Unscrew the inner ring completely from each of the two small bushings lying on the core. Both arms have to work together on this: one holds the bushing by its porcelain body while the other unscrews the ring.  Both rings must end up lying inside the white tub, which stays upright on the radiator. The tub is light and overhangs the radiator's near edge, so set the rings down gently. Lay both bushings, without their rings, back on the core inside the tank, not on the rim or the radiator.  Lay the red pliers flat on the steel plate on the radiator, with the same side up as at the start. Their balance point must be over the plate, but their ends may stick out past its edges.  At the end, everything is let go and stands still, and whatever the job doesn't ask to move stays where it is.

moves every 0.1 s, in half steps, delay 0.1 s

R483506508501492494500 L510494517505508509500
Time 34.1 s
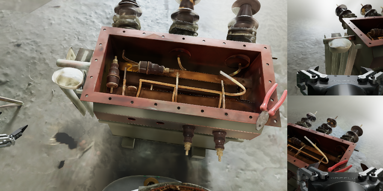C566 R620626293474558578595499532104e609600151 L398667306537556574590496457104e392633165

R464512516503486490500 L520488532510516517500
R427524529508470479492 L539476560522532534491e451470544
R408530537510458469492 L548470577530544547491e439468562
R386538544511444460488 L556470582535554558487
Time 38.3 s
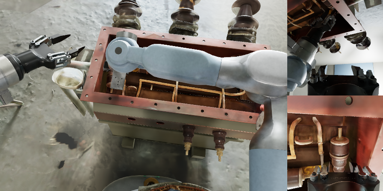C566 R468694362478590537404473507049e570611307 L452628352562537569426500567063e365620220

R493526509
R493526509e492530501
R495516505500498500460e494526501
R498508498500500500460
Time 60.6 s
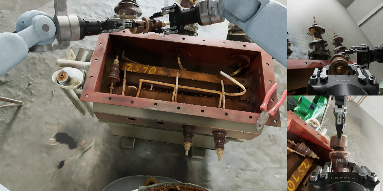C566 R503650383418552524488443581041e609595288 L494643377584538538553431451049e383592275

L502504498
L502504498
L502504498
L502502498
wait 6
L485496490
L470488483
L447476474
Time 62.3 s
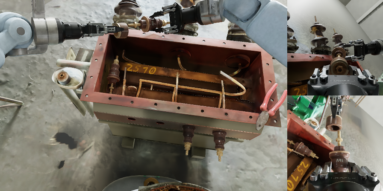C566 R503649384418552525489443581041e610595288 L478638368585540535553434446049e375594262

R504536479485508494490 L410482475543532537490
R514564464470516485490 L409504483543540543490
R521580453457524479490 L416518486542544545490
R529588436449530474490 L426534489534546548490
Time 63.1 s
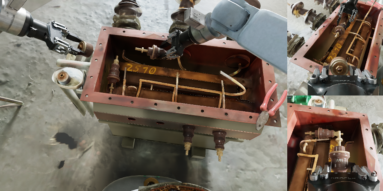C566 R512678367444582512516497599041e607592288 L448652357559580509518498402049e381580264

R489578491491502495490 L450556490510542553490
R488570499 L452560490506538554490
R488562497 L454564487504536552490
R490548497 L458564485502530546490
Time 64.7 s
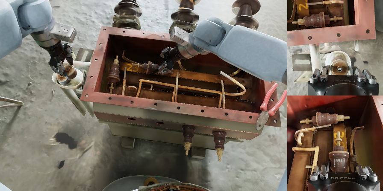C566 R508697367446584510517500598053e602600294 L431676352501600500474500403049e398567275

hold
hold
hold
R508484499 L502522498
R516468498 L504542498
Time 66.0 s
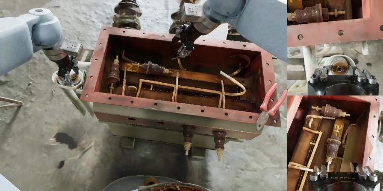C566 R529666371473595516484480597055e600575285 L431694352501600500474500403049e398574281

R601414520520464449507 L500500500500500502514
R606422507516464452500 L500500500500500500506
R608440479513468456500
R605454455509470459500
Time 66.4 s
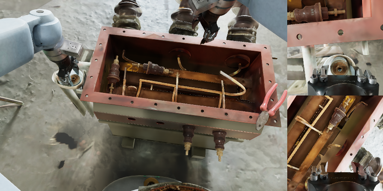C566 R551651373502597525453479586061e597562277 L431694352501600500474500403055e398574281

R600474427504472465505 L502486500
R594488414502474469505 L502472500
R585502401503476475505 L502450502
R574510392504478479500 L500438500
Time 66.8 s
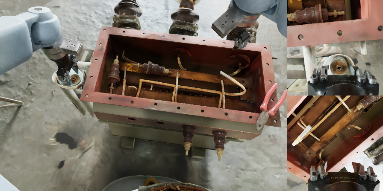C566 R572648358519593530435489575066e606556262 L431689352500600499474500403055e398572279

R565518387502482484500 L500430502
R561522386500484486500 L500428504
R557526384501486488500 L502444504
R554528383501488490500 L502458504
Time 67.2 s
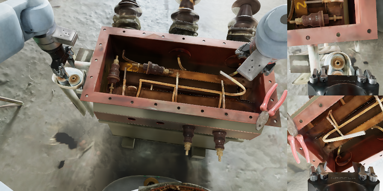C566 R586651336526590535426495567067e621559242 L431677352501600500474500403055e398568276

R548530381501490492500 L502480500
R546530384499490494500 L500490502
R536528401500492496500e544562398
R527522420e527550408
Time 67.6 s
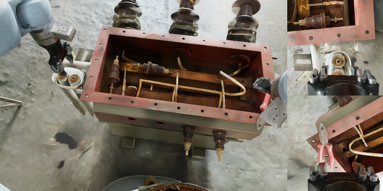C566 R597657314528589536422499563067e633571222 L431674352501600500474500403055e398567275

R520512445
R512508462 Le512490503
R506502483e495494472 Le512490503
R499500494e488478487
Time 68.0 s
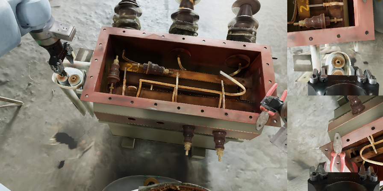C566 R600659306528589537422499562067e636578211 L431674352501600500474500403055e398566275

hold
hold
hold
hold
hold
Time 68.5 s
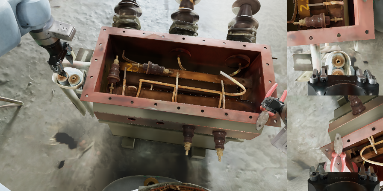C566 R600659306528588537422499562067e635576210 L431674352501600500474500403055e399565275

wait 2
R505516507
R508532513
R514552516500500498500e491476523
R517560520e489474529
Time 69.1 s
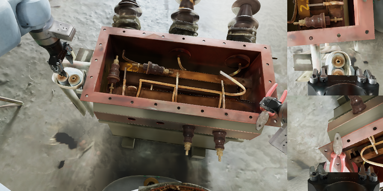C566 R601664309528588539421498562067e635575213 L431674352501600500474500403055e399565275

R522556513
R518550514
R514538514
R511532511
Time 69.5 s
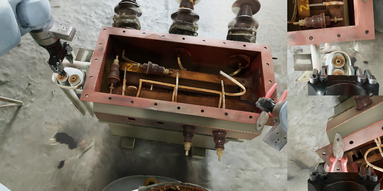C566 R604674312529588538421500562067e635574218 L431674352501600500474500403055e399565275

R509526511
R507524509
R505512505500500500460
R502504504500500500460
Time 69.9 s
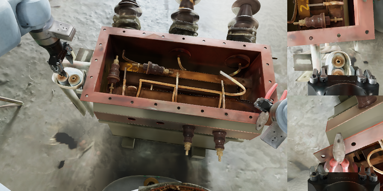C566 R606678313529588537422500562057e635575220 L431674352501600500474500403055e399565275

R502500504500500500460
R502500504500500502460
R502500502500500502460
R502500502500500500460
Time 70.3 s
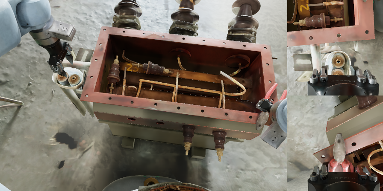C566 R606678314529588537421499562051e635575221 L431674352501600500474500403055e399565275

hold
hold
hold
hold
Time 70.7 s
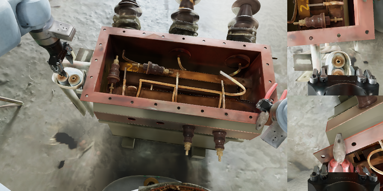C566 R606678314529588537421500562051e635575220 L431674352501600500474500403055e399565275

R502480502 L510484499
R500460502 L518468496498504500500
R503424506 L534436494498508498505
R503402508 L544416495500512496505
R495390543506496497490 L558396495501516494510
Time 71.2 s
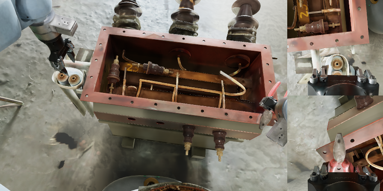C566 R605667313528589536421500562051e633571219 L437663351502600498469499405058e402561273

R485392574504492500490 L565390490499520492507e536456484
R472410602504490500490 L577396489497524492512e547454490
R466428617504488498490 L583406488497524494508
R452448621502482498490 L589442487499522492506
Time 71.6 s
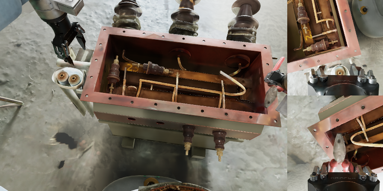C566 R599650330526589539417500556051e625561226 L452643347507600494455498411071e409554271

R446458621502480500490 L591468487499518492500
R438466618502478500490 L569492486498512496500e543476505
R431470615502478500490e457492596 L549500488498510498500e544474501
R418478609502472500490e461502593 L515502494
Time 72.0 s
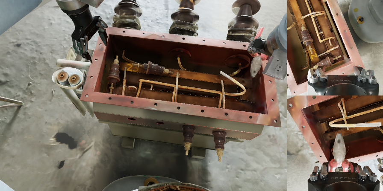C566 R588645350520588542410500543051e616554243 L466639345511599493446500416072e415551273

R410484604500470500490
R398490587500466500490
R391494578502462500490e460514573 Le521484491
R380504555502458500490e471520562 Le527480489
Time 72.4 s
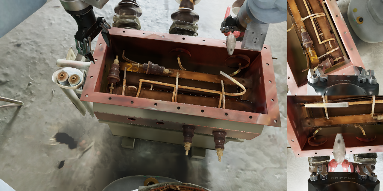C566 R565643371508589546401500517051e606555261 L468639345511599493445500416072e418549272

R372508538502456502490 L496500500
R368512512500454502490
R371516497500452500490
R371520479500452500490 Le525482491
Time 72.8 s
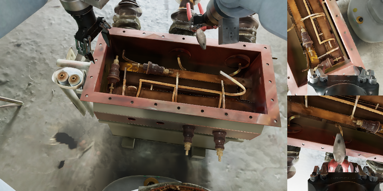C566 R539647375492588546401499484051e601558272 L467639345510599493445500416072e421547271

R371522465500452500490 Le529480490
R375524449500450500490 L496498502
R378524438500450500490
R385524429500452500490e469492514
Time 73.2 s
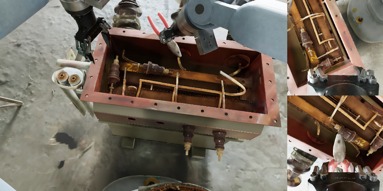C566 R513652366477588541413499451051e596561278 L468640345510599493445499416072e424545270

R386522425500454500490e461484511
R396520422502458498490 Le521486491
R398518420502460500490 Le521486491
R406516421500464500490
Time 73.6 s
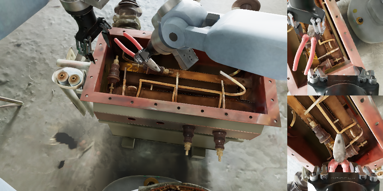C566 R491657350465588532432500426051e589560281 L468639345510599493445500416072e425544270

R417512427500470500490e448472500
R441506449500480500490e450462490
R466502466502486498490
R489498489502494498490
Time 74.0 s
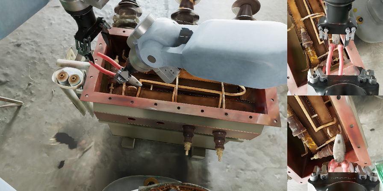C566 R478660339461588525445499417051e582557282 L467640345510599493445500416072e426544270

R496496497
R500494502
R500494504
R500494504
R500492504
R500494502
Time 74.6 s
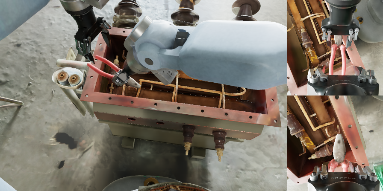C566 R477660338461589524446499416051e581557282 L468639345510599493445500416072e426543269

R500496502
hold
hold
L502518500
L502536502
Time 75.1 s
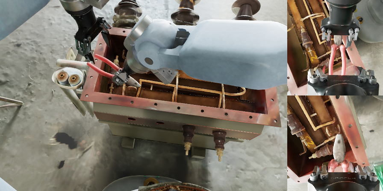C566 R477660338461589525446499416051e581556282 L468640345511599494445501416072e426544270

L502560496
L503570494496500498500
L503566490
L501560490
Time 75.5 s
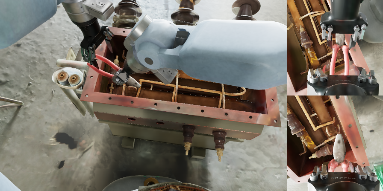C566 R477660338461589525446499416051e581556282 L469651345512599493445500416072e427546273

L503550492
L501546492
L499528494498500502460
L499512494498500502460
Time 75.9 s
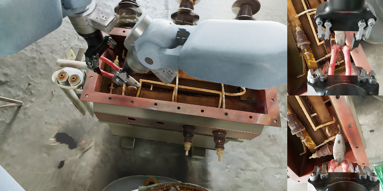C566 R477660338461589525446499416051e581556282 L470659344512599492445500416063e426547275

L500504498500502500460e490506503
L500502498500500500460e488506501
L500502496498500500460
L500502496498500500460
